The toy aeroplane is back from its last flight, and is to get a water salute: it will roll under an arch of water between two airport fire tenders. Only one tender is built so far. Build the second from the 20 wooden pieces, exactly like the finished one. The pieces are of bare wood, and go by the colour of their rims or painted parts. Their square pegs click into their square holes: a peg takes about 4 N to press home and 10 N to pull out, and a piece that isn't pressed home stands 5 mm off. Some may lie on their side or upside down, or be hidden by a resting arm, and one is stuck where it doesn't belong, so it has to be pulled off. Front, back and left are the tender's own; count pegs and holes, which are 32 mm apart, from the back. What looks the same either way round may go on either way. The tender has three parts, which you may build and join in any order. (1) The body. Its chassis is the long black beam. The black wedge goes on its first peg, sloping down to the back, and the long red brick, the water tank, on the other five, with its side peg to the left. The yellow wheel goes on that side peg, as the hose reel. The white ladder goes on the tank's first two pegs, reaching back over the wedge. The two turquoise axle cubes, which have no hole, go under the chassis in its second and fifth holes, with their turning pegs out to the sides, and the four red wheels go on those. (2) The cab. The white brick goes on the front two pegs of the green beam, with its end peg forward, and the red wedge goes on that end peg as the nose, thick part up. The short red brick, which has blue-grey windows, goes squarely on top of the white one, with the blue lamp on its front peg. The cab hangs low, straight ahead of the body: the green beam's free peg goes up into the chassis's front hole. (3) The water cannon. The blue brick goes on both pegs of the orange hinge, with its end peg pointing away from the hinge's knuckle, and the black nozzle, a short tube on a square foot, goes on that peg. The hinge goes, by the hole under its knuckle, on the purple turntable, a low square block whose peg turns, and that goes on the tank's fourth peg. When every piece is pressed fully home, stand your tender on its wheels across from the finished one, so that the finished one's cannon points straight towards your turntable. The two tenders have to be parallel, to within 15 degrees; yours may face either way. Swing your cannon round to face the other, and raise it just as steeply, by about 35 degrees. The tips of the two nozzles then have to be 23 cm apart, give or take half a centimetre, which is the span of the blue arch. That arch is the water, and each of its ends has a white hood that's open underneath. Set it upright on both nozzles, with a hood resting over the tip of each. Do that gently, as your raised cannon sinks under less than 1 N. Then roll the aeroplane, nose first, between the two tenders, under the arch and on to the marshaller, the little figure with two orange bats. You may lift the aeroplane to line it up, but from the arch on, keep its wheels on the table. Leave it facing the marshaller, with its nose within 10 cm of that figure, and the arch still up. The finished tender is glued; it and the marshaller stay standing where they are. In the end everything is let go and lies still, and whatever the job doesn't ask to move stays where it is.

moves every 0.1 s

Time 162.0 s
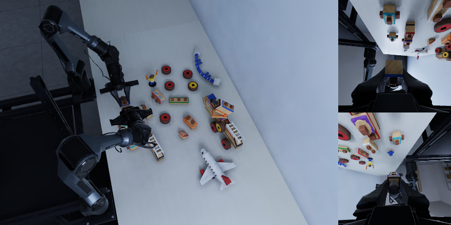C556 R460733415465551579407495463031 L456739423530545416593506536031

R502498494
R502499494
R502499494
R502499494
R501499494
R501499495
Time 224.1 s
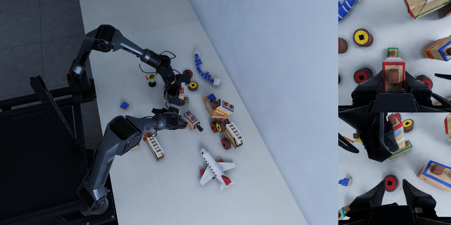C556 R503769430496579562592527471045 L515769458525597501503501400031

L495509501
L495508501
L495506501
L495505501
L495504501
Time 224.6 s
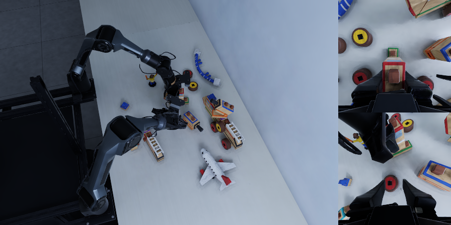C556 R503769430496579562592527471045 L515770458525597501503500400031

L495504501
L496503501
L497503501
L497503501
L497502501
L497502501
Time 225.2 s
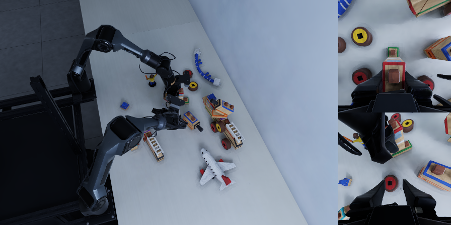C556 R503769430496579562592527471045 L514770458525597501503500400031

L497502501
L497502501
L497502501
L498502501
L498502501
L498502501
L498502501
L498502500
L498501500
hold
L499498500
L499494500
L499494501
L499493502501501501490
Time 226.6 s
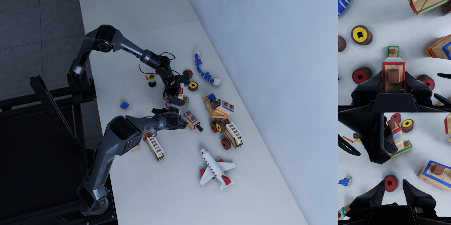C556 R503769430496579562592527471045 L513770458524597501503501400031

L501493502
L502493502501501501490
L504493502
L504494501
L506496501
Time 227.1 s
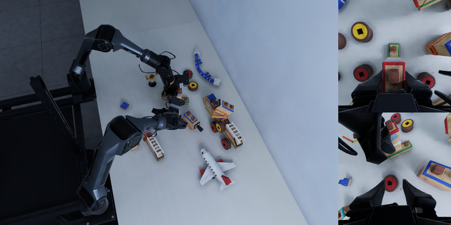C556 R503769430496579562592527471045 L512770458521598502503501400031

L507497500
L507498500
L507499500
L506500500
L506502500
L506502500
L506501500
L506501500
L506501500
L506501500
L505501500
L503501500
hold
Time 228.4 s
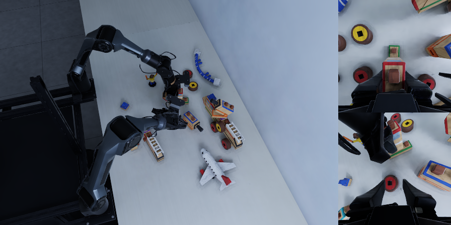C556 R503769430496579562592527471045 L513771458521598502503501400031

hold
L501496499
L501496499
L501496499
L501496499
L501497499
L501497500
L501497500
L501497500
L500498500
L500498500
L501498500
hold
L497506499499499500490
L494514498
L489521499500498503490
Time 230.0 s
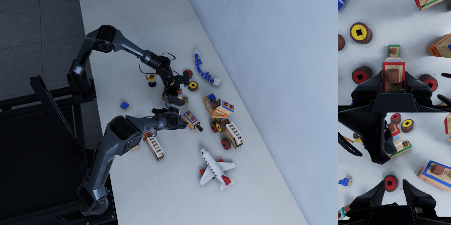C556 R503769430496579562592527471045 L513772459523597502503501400031

L483527500500498507490
L478532502501498511490
L474537502501498513490
L471539503501498514490
L469541503501498515490
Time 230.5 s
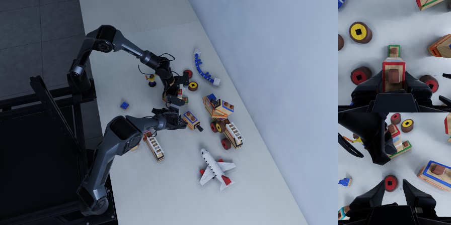C556 R503769430496579562592527471045 L513773459523597502503501400031

L470539503501498515490
L471537503502499514490
L471537503502499514490
L471537503501498514490
L483522503501498509490
L494508503500499504490
L499501502500499501490
L505494500500499499490
L504495499
L503496500
L503497500
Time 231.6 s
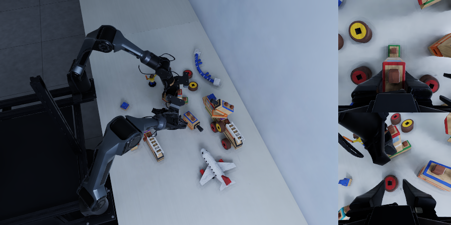C556 R503769430496579562592527471045 L512773459522597502503501400031

L503497500
L503497500
L503498500
L503498500
hold
hold
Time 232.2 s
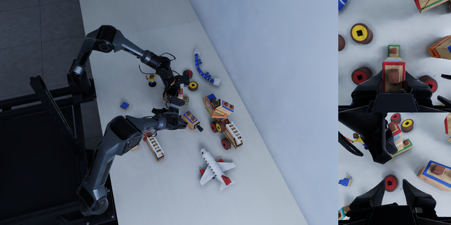C556 R503769430496579562592527471045 L513772459523597502504501400031

hold
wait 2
L500501501
L500500501500500500519
L500501500500500500519
L500501500500500500512
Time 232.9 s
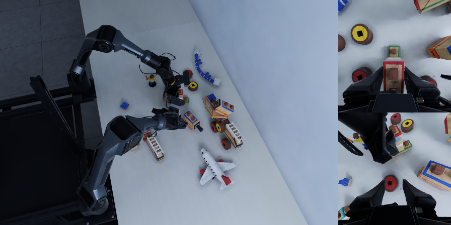C556 R503769430496579562592527471045 L513772459523597502504501400048

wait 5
L498495500
L496489500
L493478499500501500500
L490468498
R505489502501501498500 L488461498501504497500
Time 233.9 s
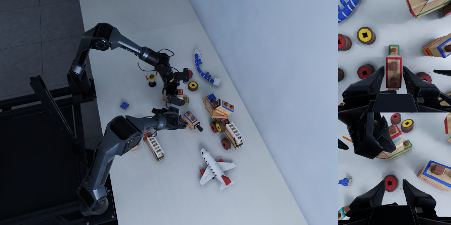C556 R503769430496579562592527471045 L512765459525597502504501400049

R511479504503501496500 L488458499501505495500
R519458508507504493500 L485455499502507493500
R526439512511507490500 L481454498502509492500
R530442498510508492500 L473447497503511490500
R531453483507509495500 L466440496504513487500
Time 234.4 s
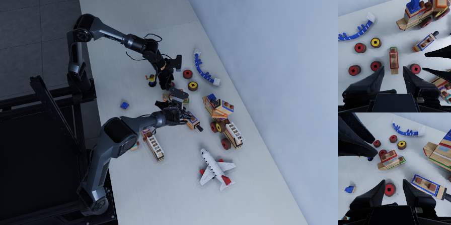C556 R508756432505573568592522469045 L508746459536593501496502400049

R526467478504506495500 L458440496504514486500
R519475481502503495500 L454444495504514486500
R508485489501500496500 L448457494504514487500
R502492495 L444468493503515488500
R498496498 L439492491503516492500
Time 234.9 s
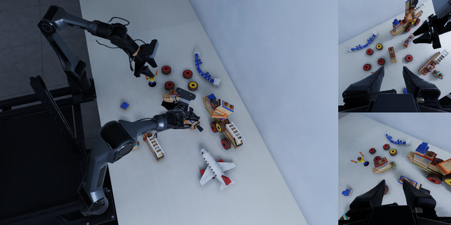C556 R517747426514570570591518463045 L486722457554584496477511403049

R498496499 L436511488502516495500
R498496499 L440539485500514502500
R498496499 L446557483499512508500
R498496499 L453570485499510514500
R499498499 L457574487500507518500
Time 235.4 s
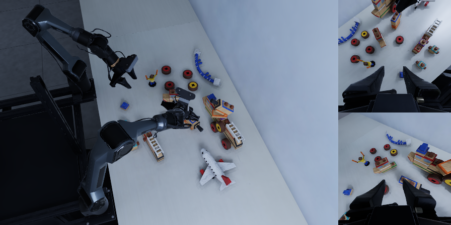C556 R517746426514570570591518464045 L464737452548587489461511409049

L459573491501505520500
L459574495502503521500
L468562497502501517500
L477551498501500512500
L489532497500500506500
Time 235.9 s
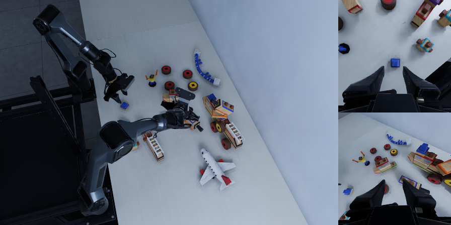C556 R517746426514570570592518464045 L450764451524597490455502411049

L496520497
L498511498
L497507499
L495506499
L494505500
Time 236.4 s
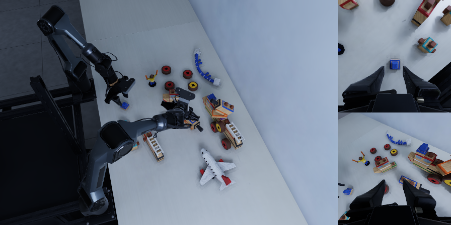C556 R517746426514570570592518464045 L450768450524597490455502411049

L494505500
L494505500
L496504500
L498502499
L499501499
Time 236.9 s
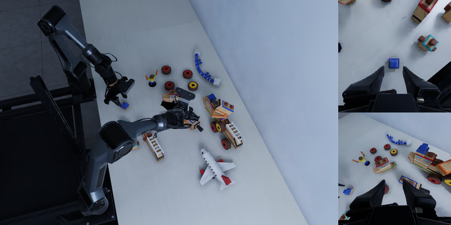C556 R517746426514570570592518464045 L449769450522597490455501411049

hold
hold
hold
L502508499
L503517497
L505521497
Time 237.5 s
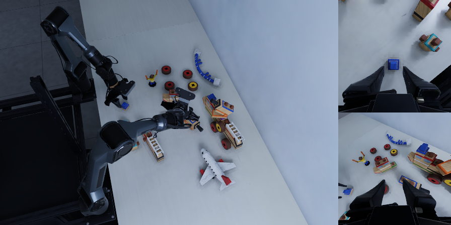C556 R517746426514570570592518464045 L449773449521597490455501411049

L506520497
L505515498
L504510498
L502505499
L501502499
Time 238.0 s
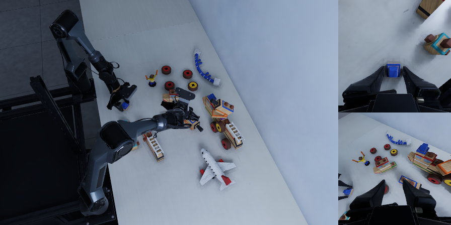C556 R517746426514570570592518464045 L451778448522597490455501411049

hold
hold
L500500500500501500474
L500500500500501500474
L500500500500501500486
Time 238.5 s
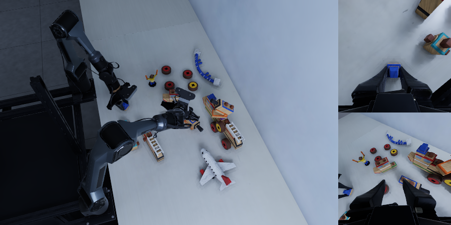C556 R517746426514570570592518464045 L451778448522597489454501411031

L500500501500500500492
L500500501500500500492
L500500501500499500492
hold
hold
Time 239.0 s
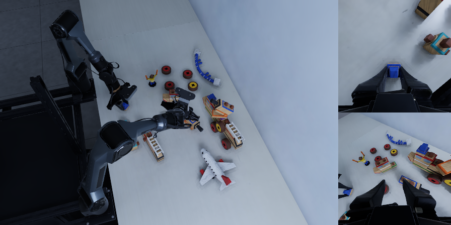C556 R517746426514570570592518464045 L451778448522597489454501411031

hold
hold
L500495501
L500490500
L509477498500498500490
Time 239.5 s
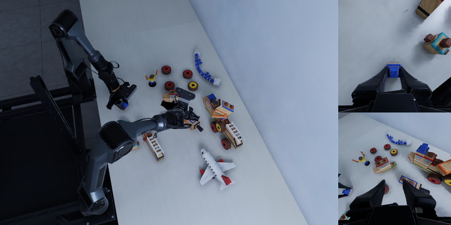C556 R517746426514570570592518464045 L450777449521597490455501410031

L520465496499496500490
L542460494499492500490
L558460494499489499490
L566464496499487499490
L566468499499486500490
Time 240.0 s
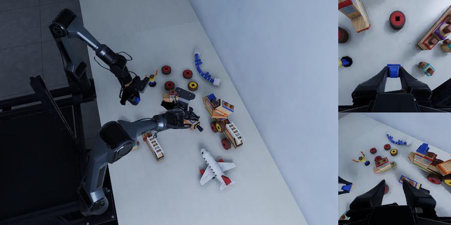C556 R517746426514570570592518464045 L469763447523597491468499405031

L564471503500486501490
L563472505500486501490
L561473510500485500490
L559474514501484500490
L556476519501483500490
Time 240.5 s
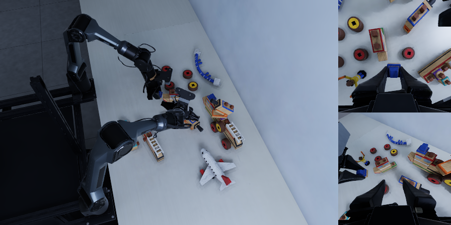C556 R517746426514570570592518464045 L495754450523597496489499401031

L554477522502483499490
L540489521502487499490
L527500519501491499490
L514505513501496500490
L508505508
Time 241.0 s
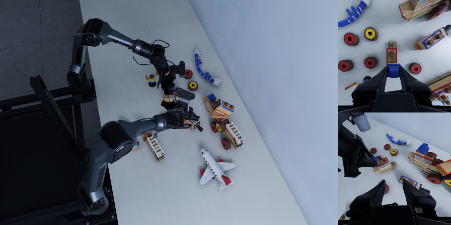C556 R517746426514570570592518464045 L507755457522598501504500400031

L506499504
L506495502
L506493502
L506493502
L506494501
L506494501
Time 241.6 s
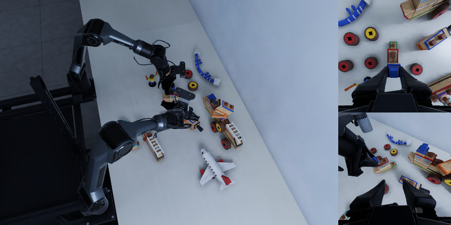C556 R517746426514570570592518464045 L508755458522598501504500400031

L504495501
L502497500
L501498500
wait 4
L501501501
L502503503
L501503501
L501504499
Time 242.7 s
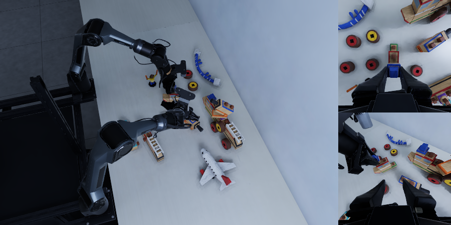C556 R517746426514570570592518464045 L509754458524597502504501400031

L500506498
L499508499
L498508499
L497508499
L496508499
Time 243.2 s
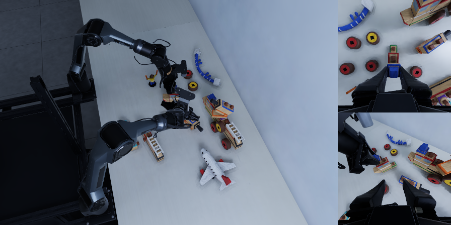C556 R517746426514570570592518464045 L510754458526597501504500400031

L496508499
L496508499
L496507500
L497505500
L499502500
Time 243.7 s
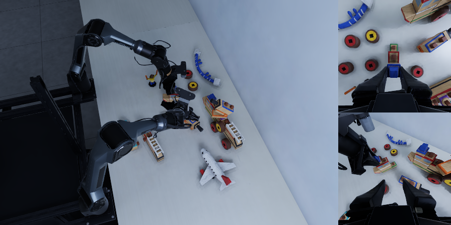C556 R517746426514570570592518464045 L510756458524597502504501400031

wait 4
L499498500
L499494500
L499494500
L499493501
L499493501
L499493501
L500494500
L501494500
L501495499
L501497499
L501498500
L501499500
L501500500
L501501499
hold
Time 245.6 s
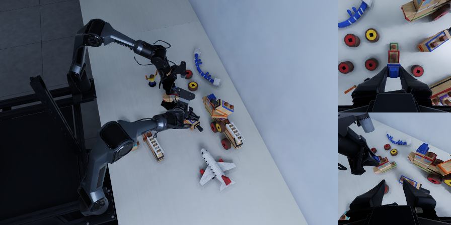C556 R517746426514570570592518464045 L509756458523597502504501400031

hold
hold
hold
hold
hold
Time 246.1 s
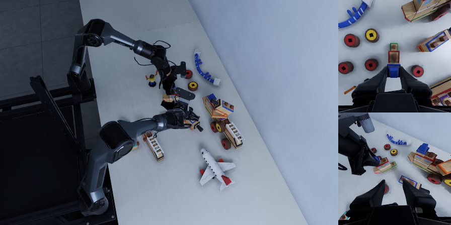C556 R517746426514570570592518464045 L509756458524597502504501400031

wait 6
L497508500500499502490
L495516499500500503490
L490521500500500506490
L486524501501500508490
L483526501501499509490
L481527502501499511490
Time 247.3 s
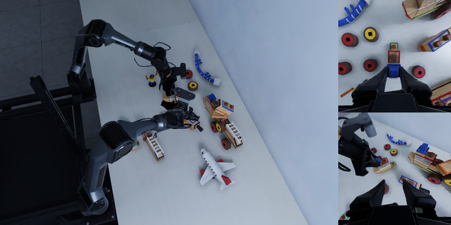C556 R517746426514570570592518464045 L509758458523597502504501400031

L482525502501500510490
L482524502501500510490
L482524502501500510490
L482524502501499510490
L482524502501499510490
L482524502501499510490
L489514502501500506490
L495504503500500503490
L499499502500500501490
L502493501500500499490
L502494500
L502495500
L502495500
L501495499
L501495499
L501495500
L501495500
L502495500
L502496500
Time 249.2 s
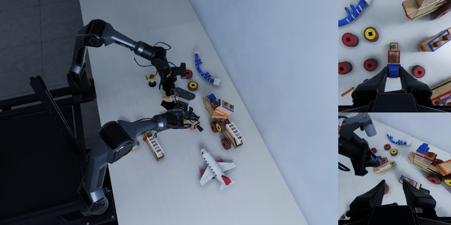C556 R517746426514570570592518464045 L509758458523597502504501400031

L501497500
hold
hold
R508492495500503499500 L500500500
R517485490501505498500 L499502500
R524477484502508496500 L499502500500500500519
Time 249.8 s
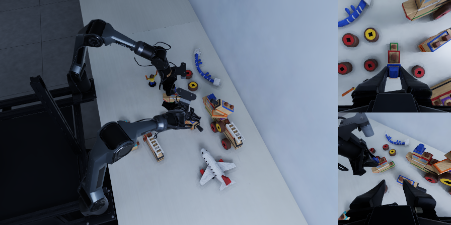C556 R519745424516570570591517462045 L509758458523597502504501400034

R528470482502509495500 L499502500500500500519
R524472485502508496500 L499502500500500501512
R519477488502507497500 L499503500
R511486493502504498500 L497498500
R505492498 L495492500
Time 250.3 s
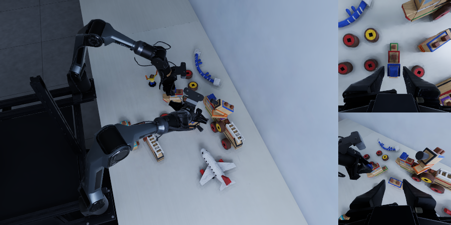C556 R526737418525568569588514455045 L509757458524597502504501400048

R502495500 L491482498500498501500
R502495501 L487472497500496501500
R501495501 L472480487501485502500
R501495501 L457492476501475503500
R501496501 L441509464502473505500
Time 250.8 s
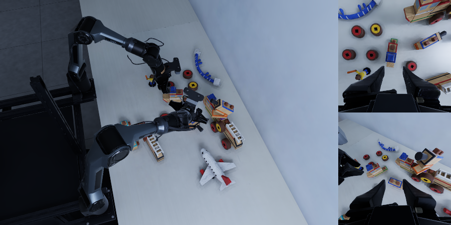C556 R527737418525567569588514455045 L503748455524597504517500401048

R501497501 L432521459504475506500
R501498501 L428525457504481505500
L428525458504486503500
L429524459503491500500
L431523459502494498500
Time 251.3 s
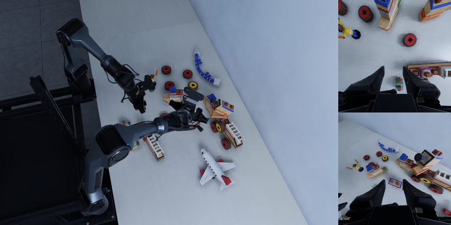C556 R527736418526567570588513455045 L471757435517597515541506409048

L435522459499496497500
L437521460497498497500
L455522471497498498500
L471523482497499498500
L488520494
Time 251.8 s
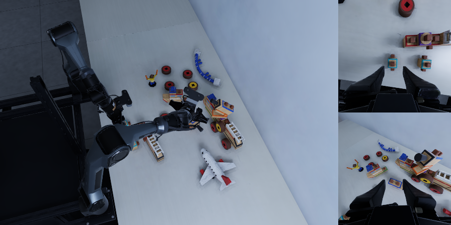C556 R527736418526567570588513455045 L452763420522597510544499410048

L496518502501499500500
L498513505
L497510506503500501500
L497509506503500501500
L497508507504500501500
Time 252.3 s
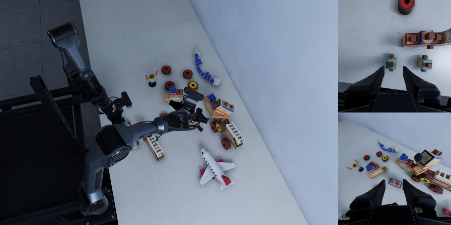C556 R527736418526567570588513455045 L452765420523597508544498410048

L497508506504500502500
L497508506503500502500
L497506505
L498503503
L499502502
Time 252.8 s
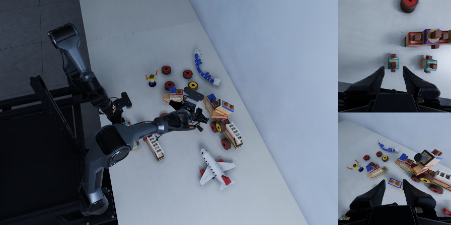C556 R527736418526567570588513455045 L451767421521597511544500410048

hold
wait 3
L501509501
L503517502501501500500
L504521502
L506521502
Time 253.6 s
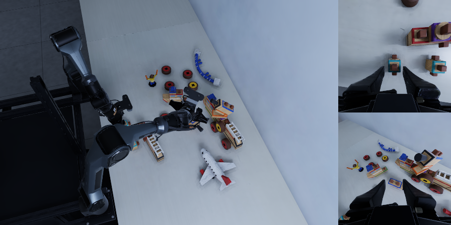C556 R527736418526567570588514455045 L451772422521597512543502410048

L506515502
L505510502
L503505501
L502502501
hold
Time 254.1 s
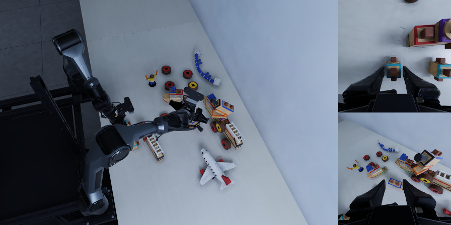C556 R527736418526567570588514455045 L452776422521597511542501409048

hold
L502500501500499500474
L501500501500499500474
L501500501500499500487
L501500500500499500492
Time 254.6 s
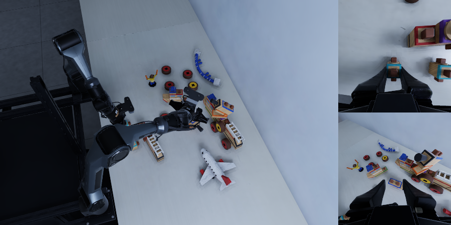C556 R527736418526567570588514455045 L453776422521597511543501410031

L501499500500499500492
L501499500500499500492
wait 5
L499493500
L499487500500501500490
L504471512502509500490
L511455523503516500490
L518452538505525501490
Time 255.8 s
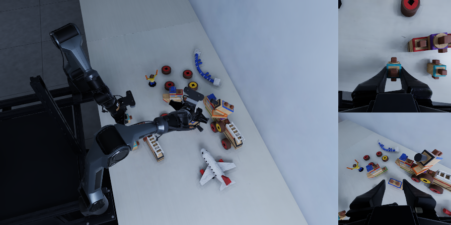C556 R527736418526567570588514455045 L456767428522597513535505406031

L522457546506531502490
L529469543504533502490
L533480538502533502490
L548496525498530501490
L563507514494528499490
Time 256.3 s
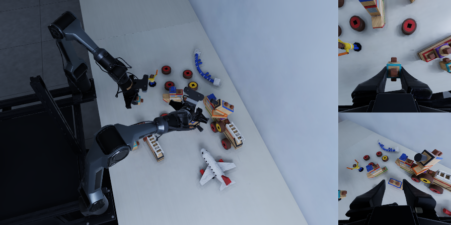C556 R527736418526567570588514455045 L470759445520598508495509401031

L572525505492523496490
L571539503492518495490
L550538500494510495490
L530531498496506496490
L515519495497502496490
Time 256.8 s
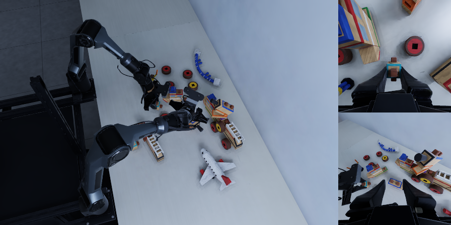C556 R527736418526567570588514455045 L489774447521598497477502403031

L509511494498502496490
L507503494498501496490
L505500495499501497490
L503499495
L503498496
L503498496
L503498496
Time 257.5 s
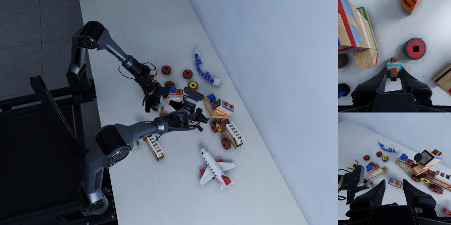C556 R527736418526567570588514455045 L491776447522597496477501403031

L503498497
L502499498
L501499498
L500499498
hold
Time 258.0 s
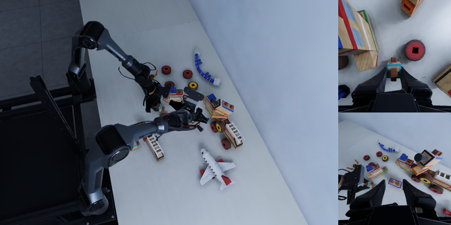C556 R527736418526567570588514455045 L492776446524597495477501403031

hold
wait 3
L500500502500500500520
L500500503500499500520
L500500503500499500512
L500500503
